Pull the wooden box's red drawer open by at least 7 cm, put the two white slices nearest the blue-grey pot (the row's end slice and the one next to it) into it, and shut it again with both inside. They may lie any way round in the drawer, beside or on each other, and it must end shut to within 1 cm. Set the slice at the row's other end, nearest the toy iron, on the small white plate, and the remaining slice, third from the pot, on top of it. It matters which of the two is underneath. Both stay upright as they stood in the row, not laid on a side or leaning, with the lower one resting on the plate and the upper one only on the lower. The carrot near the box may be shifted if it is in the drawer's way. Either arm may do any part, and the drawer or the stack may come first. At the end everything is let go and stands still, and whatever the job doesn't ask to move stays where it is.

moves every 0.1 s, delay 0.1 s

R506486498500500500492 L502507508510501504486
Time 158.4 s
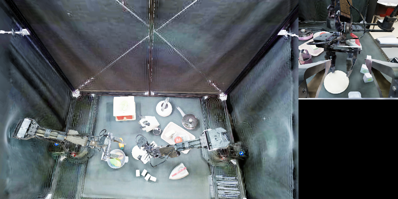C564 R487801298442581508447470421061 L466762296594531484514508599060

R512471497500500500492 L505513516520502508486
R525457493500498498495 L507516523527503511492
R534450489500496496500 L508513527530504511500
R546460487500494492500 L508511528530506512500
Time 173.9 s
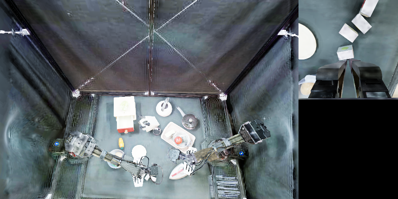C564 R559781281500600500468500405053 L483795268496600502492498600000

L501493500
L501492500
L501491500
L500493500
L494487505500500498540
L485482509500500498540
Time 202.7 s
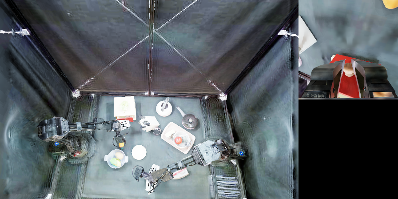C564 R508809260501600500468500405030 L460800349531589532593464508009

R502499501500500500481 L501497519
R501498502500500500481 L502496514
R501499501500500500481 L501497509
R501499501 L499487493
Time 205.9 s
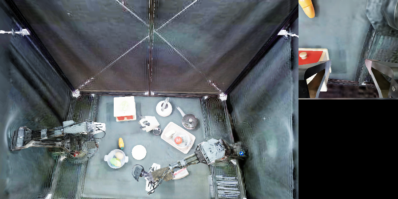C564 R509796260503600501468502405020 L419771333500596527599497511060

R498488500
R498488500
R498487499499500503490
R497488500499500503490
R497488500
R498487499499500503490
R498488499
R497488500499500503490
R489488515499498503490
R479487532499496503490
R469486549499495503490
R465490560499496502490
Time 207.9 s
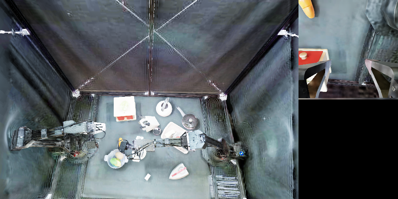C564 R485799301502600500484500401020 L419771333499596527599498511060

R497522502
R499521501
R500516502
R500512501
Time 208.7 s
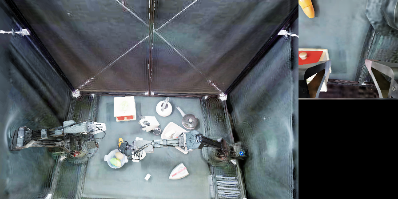C564 R484809301501600500484500401022 L419771333499596527599498511060

R501499502500500500522
R500497502
R501496502
R500495502
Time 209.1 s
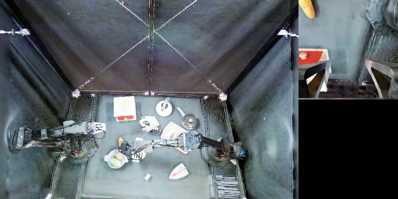C564 R484810301501600500484500401046 L419771333499596527599498511060

R500495501
R499479500
R500466501
R498450501500499502500
R496439499500498504500
R498446493500488505506
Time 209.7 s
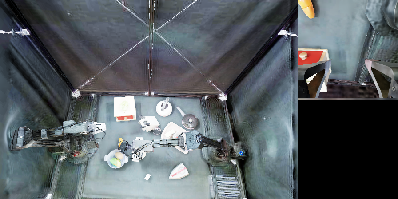C564 R486802301505600500485501401046 L419771333499596527599498511060

R501456485499479505506
R503469478499473504500
R505477474499471504500
R506482475500471504500
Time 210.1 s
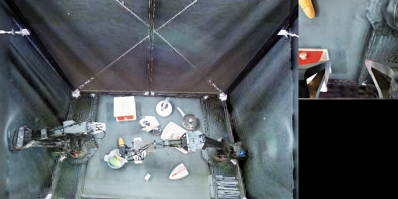C564 R487794296503600500514500401052 L419771333499596527599498511060

R507485476500472503500
R508486476499472503500
R508487477499472503500
R507486477499472503500
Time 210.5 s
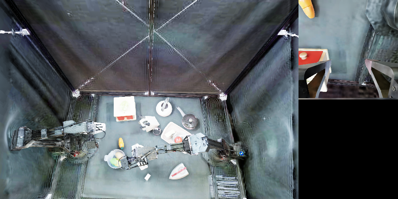C564 R489794288503600501548499412052 L419771333499596527599498511060

R508487476499472503500
R508487476499473502500
R508487478499474502500
R505487485499484503500
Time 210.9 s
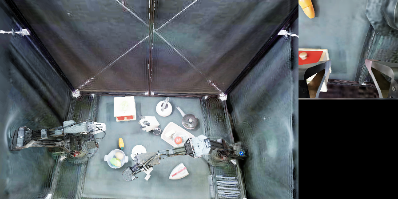C564 R492794280503600501575498434052 L419771333499596527599498511060

R503488492499493503500
R501487498499498502500
R501488500
R500487500
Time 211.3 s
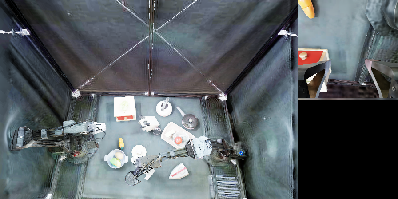C564 R493794278503600501578498438052 L419771333499596527599498511060

R498487500499500503500
R498488500499500503500
R499487501
R499488500
R499486500499499503500
R499488499
R499487499499499503500
R499487500
R500487499
R500488501
R500488500
R499487501
R499487500
R500488500
R499488500
R499487501
R500488500
R500487499
R500488501
R499487500
R506491486
R511493472
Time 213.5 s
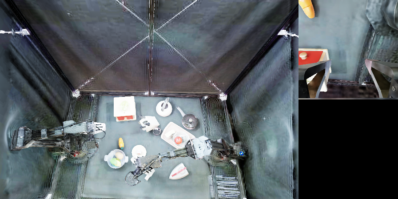C564 R493794278503600501579498438052 L419771333499596527599498511060

R515499459
R517504455
R512510468
R508516481
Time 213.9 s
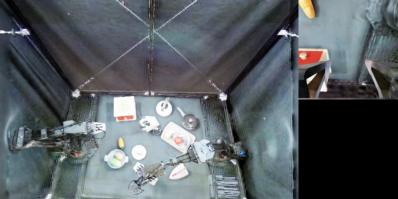C564 R498799263502600501580499439052 L419771333499596527599498511060

R503518493
R501521499
R500520500
R501517500
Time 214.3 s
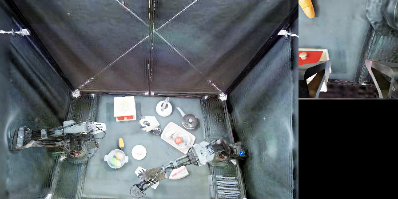C564 R499806262501600500579500439052 L419771333499596527599498511060

R502510499499501500460
R501503500500501500460
R500499500500501500462
R501498500500501500481
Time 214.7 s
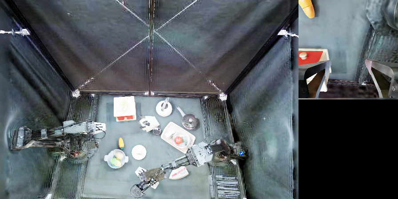C564 R499809262501600501579500439020 L419771333499596527599498511060

R501498500500501500481
R501497500500501500481
R501479500
R501462500
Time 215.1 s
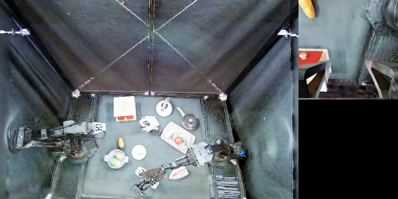C564 R499809262502600501579499439020 L419771333499596527599498511060

R499449500
R497440496498500503490
R496455498498500504490
R497472498498500503490
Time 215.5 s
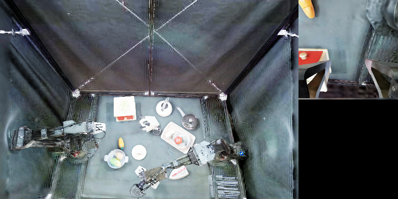C564 R500797263504600502579498438020 L419771333499596527599498511060

R497483499498500503490
R498485498498500503490
R497485500498500503490
R497485499499500503490
R497485499498500504490
R498486499498500503490
R497485499498500503490
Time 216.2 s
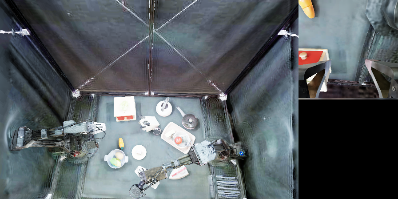C564 R499796262503600501579499438020 L419771333499596527599498511060

R498487500
R498486499499500503490
R498486498498500503490
R498487499498500503490
R497487499498500503490
R498486499499500503490
R498486499499500503490
R498487499
R498486500499500503490
R499486498
R498487499498500503490
R498486498498500503490
R499487498
R499486499
R499486499
R499487498
R492483516498494502490
R485479532498487503490
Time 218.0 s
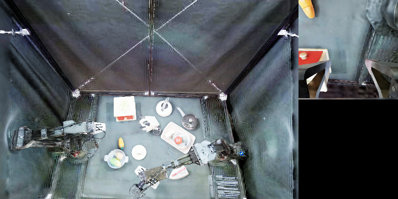C564 R499796263503600501581498441020 L419771333499596527599498511060

R479478551499483502490
R474474561498482503490
R473475564498481502490
R474480562499480502490
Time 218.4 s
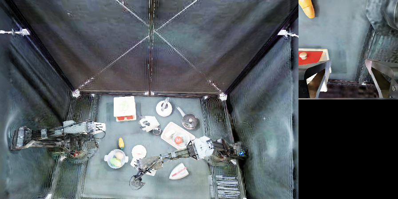C564 R493791279502600501592499460020 L419771333499596527599498511060

R478488556499482501490
R480494550499484502490
R487507533499490501490
R493517518499495501490
